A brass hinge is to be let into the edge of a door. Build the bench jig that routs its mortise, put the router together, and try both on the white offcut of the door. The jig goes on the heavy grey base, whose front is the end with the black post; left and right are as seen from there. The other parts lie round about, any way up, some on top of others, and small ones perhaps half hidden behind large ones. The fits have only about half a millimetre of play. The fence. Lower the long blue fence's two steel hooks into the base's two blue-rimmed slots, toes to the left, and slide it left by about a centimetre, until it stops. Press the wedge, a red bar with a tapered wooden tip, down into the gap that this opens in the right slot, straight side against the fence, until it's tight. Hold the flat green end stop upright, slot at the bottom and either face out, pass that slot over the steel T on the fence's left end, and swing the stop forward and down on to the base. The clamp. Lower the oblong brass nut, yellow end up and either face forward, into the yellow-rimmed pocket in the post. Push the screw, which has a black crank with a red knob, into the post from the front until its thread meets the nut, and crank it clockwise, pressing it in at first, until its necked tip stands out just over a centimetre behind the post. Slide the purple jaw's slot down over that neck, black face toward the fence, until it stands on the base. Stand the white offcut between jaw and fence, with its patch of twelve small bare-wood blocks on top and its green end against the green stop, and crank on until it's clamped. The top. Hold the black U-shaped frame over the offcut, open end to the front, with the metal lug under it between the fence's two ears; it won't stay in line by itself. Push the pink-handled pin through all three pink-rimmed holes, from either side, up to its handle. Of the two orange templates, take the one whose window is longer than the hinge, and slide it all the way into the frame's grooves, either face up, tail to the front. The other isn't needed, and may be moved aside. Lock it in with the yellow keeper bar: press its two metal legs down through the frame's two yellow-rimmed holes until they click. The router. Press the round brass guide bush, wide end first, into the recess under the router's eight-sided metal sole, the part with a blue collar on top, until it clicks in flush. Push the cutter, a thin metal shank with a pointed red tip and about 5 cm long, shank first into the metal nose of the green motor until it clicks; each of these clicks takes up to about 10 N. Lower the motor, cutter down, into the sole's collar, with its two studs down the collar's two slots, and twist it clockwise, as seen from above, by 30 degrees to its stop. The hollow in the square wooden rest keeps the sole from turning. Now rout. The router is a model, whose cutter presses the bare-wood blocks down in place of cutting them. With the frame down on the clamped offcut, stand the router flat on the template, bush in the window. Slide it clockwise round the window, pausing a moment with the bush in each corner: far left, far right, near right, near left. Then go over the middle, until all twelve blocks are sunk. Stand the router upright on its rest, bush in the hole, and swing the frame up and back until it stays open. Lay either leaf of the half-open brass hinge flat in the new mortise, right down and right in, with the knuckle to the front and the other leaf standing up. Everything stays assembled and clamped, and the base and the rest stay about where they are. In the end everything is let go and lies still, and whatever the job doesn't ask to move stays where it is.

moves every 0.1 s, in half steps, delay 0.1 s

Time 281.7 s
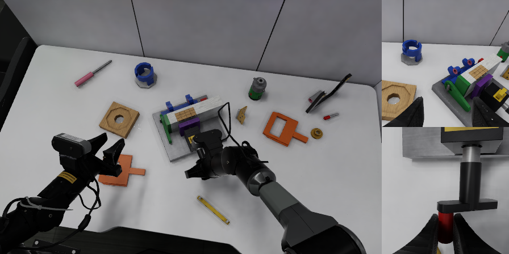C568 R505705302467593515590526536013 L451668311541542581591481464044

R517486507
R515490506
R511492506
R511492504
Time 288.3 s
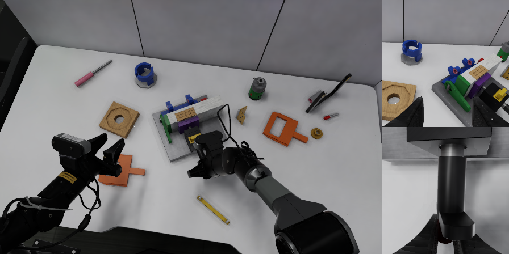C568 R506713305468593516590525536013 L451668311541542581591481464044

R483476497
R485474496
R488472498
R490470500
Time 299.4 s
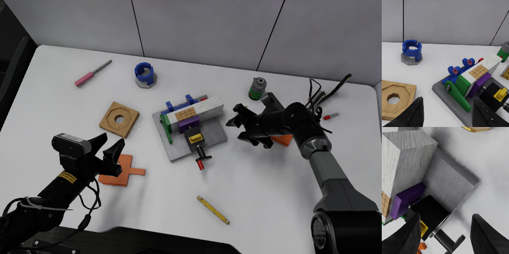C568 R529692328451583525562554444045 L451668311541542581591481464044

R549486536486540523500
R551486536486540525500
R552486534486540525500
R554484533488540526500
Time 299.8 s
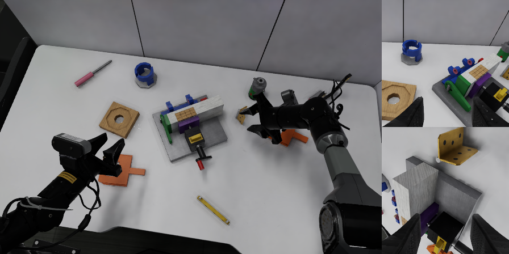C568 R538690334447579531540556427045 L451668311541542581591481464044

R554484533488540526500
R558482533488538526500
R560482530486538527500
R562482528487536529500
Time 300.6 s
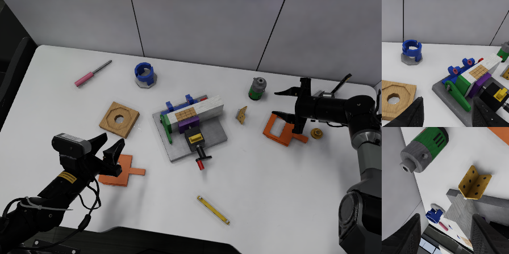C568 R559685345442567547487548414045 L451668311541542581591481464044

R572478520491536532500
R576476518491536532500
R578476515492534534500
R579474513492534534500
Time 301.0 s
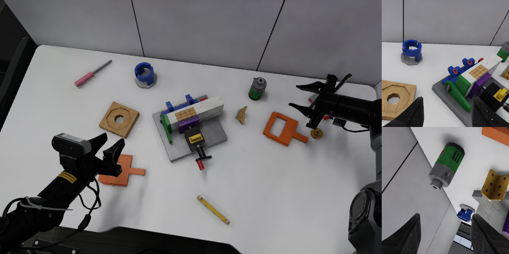C568 R572682348442560556461540417045 L451668311541542581591481464044

R581474511494534536500
R554482505496522525500
R553486503496522525500
R561488502494524527500
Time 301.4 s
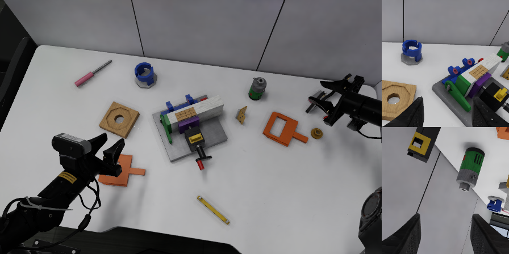C568 R585679350444552564440529425045 L451668311541542581591481464044

R557516503489526530500
R553540499484526527500
R536550498485522521500
R524548498487518516500
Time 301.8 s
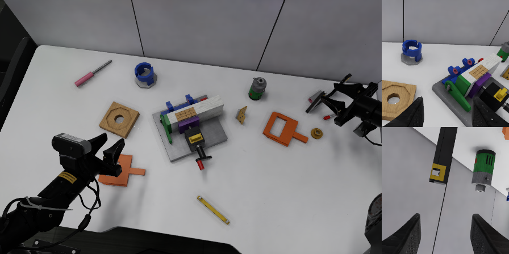C568 R594682350446548569427515433045 L451668311541542581591481464044

R516542499488514512500
R512540498489512510500
R512536496491512508500
R510530496493510507500
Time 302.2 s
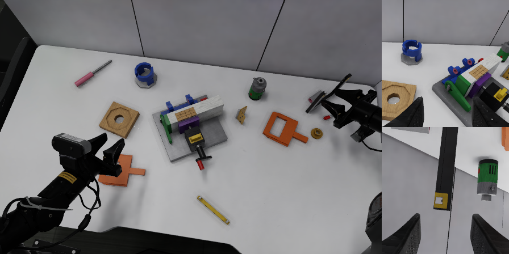C568 R596688350448549570422507437045 L451668311541542581591481464044

R508526497493508507500
R506524497493508507500
R506524497493508505500
R506524497493508505500
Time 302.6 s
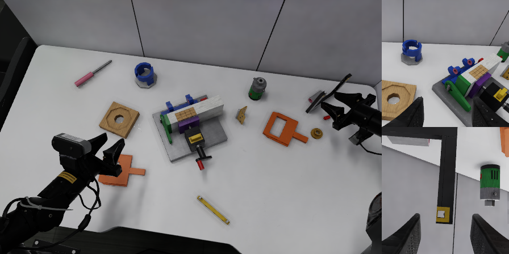C568 R598691349449549570420503440045 L451668311541542581591481464044

R506520497495506505500
R504516497497504505500
R502512498
R500508498
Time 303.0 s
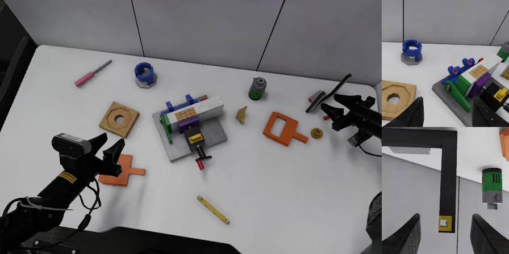C568 R598693349450550571419500442045 L451668311541542581591481464044

R500506498
R500506498
R500506498
R500506498
R500504498
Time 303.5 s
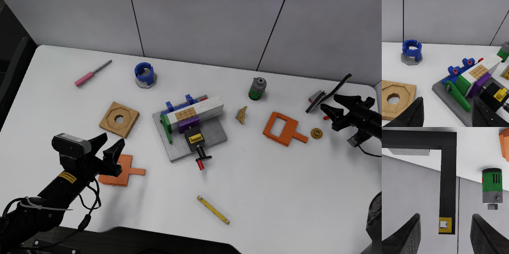C568 R598694349450550571418500442045 L451668311541542581591481464044

hold
hold
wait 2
R490506512
R483514521
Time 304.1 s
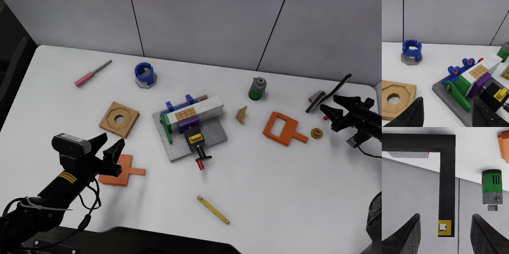C568 R598694349450550571418499443045 L451668311541542581591481464044

R483514521
R480510524
R480504524
R482502525
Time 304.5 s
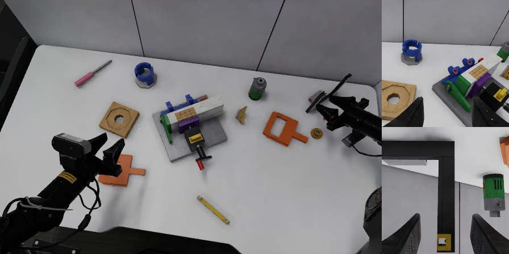C568 R597698351450550571418498443045 L451668311541542581591481464044

R484502523
R489500518
R489498518
R489498518
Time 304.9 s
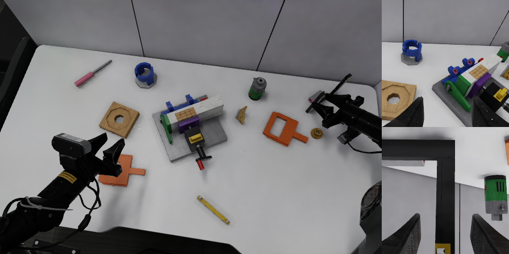C568 R595699353450550571418498443045 L451668311541542581591481464044

R489498516
R488498514
R490496512
R494494511
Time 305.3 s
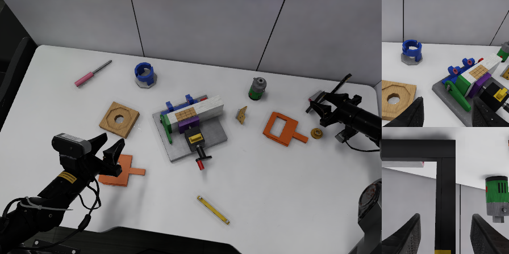C568 R594700355450550571418498443045 L451668311541542581591481464044

R493494509
R493492509
R493492507
R493494507
R495494507
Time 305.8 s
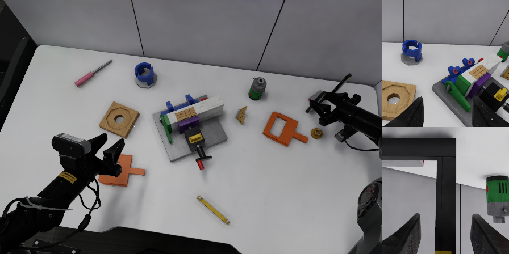C568 R593700355450550571418499443045 L451668311541542581591481464044

R499496504
hold
hold
R500502500498498500460
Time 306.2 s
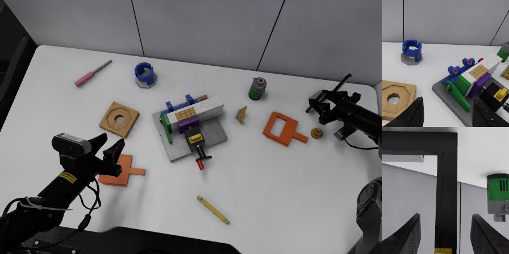C568 R593699356450550571418499443045 L451668311541542581591481464044

R500500500498498500460
R500500498500498500470
R497502496500498500483
R497502496500498500483
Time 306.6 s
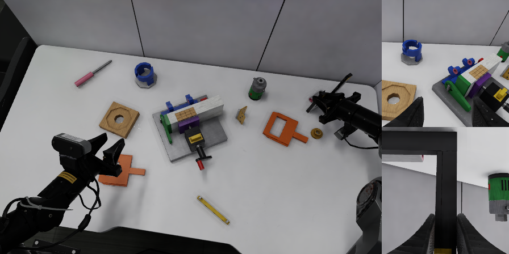C568 R593699357450550571418499443018 L451668311541542581591481464044

R497502496500498500483
R497502496
R497502496
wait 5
R498478498
R496454499500498498490
R475446498504488485490
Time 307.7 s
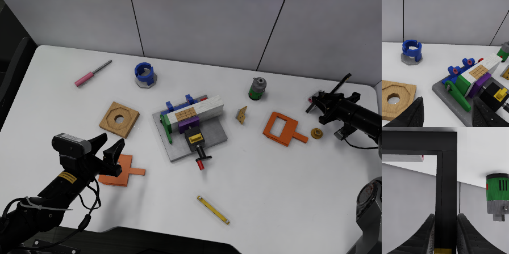C568 R593699356449550570418499442018 L451668311541542581591481464044

R455438499508478474490
R438438502513470467490
R429446502514466465490
R431452498516464463490
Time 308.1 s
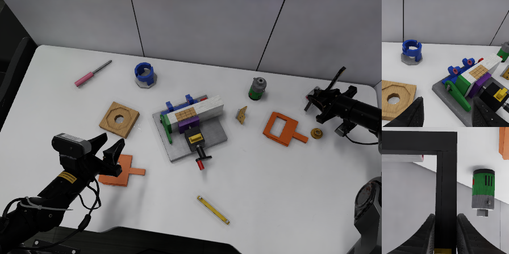C568 R586693355447555565426508433018 L451668311541542581591481464044

R434456495516466463490
R440456494516466463490
R442454494518466462490
R444454493518466462490
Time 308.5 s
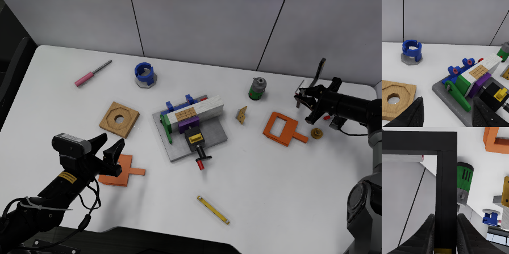C568 R575689353445562557445524420018 L451668311541542581591481464044

R444454493520466464490
R446454491520464464490
R445454489520464464490
R449454488520464464490
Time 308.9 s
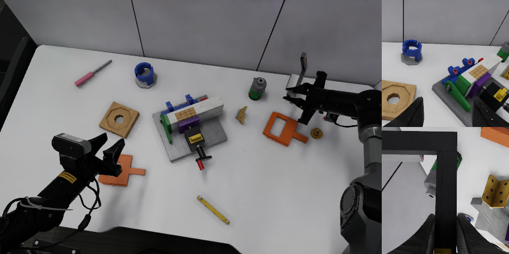C568 R565685351446567550467538413018 L451668311541542581591481464044

R449454486520464464490
R451452486522466464490
R453452486523466466490
R455452485523464466490
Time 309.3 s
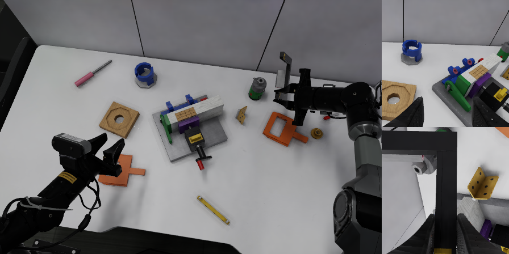C568 R556681347448573544494548412018 L451668311541542581591481464044

R457454487525464465490
R459460487525464465490
R460464491525464465490
R463478498525466465490
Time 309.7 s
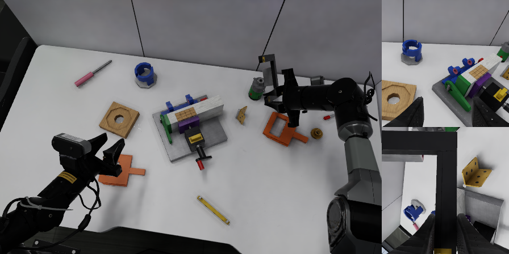C568 R549678343452578539521554418018 L451668311541542581591481464044

R464488504525466465490
R465496510525466465490
R466498514527466465490
R466498516527466467490
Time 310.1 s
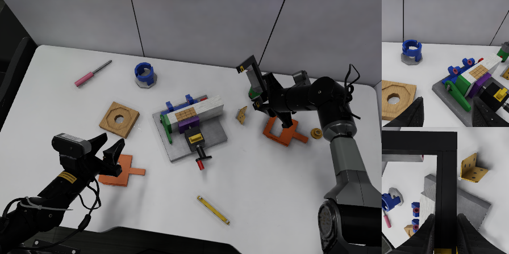C568 R542679341457584535547553430018 L451668311541542581591481464044

R466498516527466467490
R466496516527464469490
R466496516527464469490
R464496516527464469490
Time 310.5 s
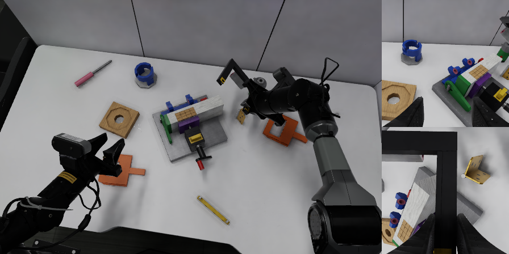C568 R536682340464587533569549447018 L451668311541542581591481464044

R464496516527464469490
R462494517528462471490
R462492517528462473490
R463492518528462473490
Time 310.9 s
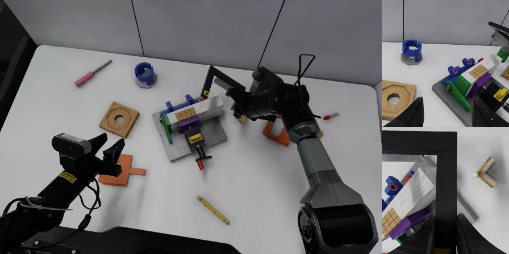C568 R529684339470589534586541468018 L451668311541542581591481464044

R463494518528462473490
R460492517528462473490
R458492517528462473490
R456490516528462475490
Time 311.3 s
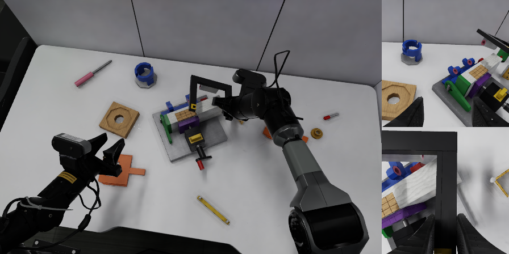C568 R523686339475590535595530492018 L451668311541542581591481464044

R456488516528462475490
R454488516528462475490
R454486516529460477490
R454490516527462479490
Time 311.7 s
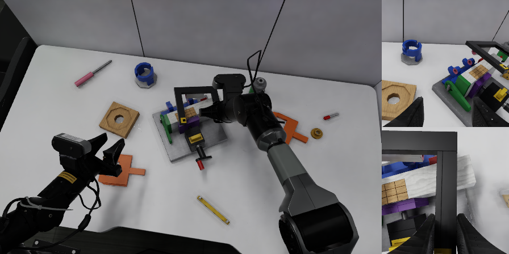C568 R516687338479590538597515516018 L451668311541542581591481464044

R458492517525466482490
R466492518522474486490
R479496520519486493490
R487498520516494499490
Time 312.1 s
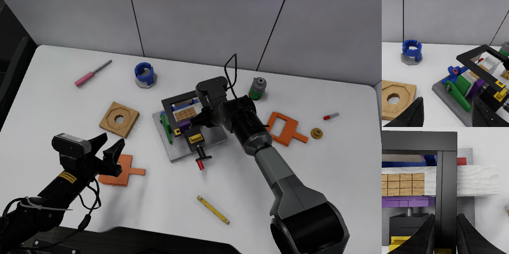C568 R511689337482590540594504535018 L451668311541542581591481464044

R491498522514498502490
R491498522512498502490
R490496522512498502490
R490496522513498504490
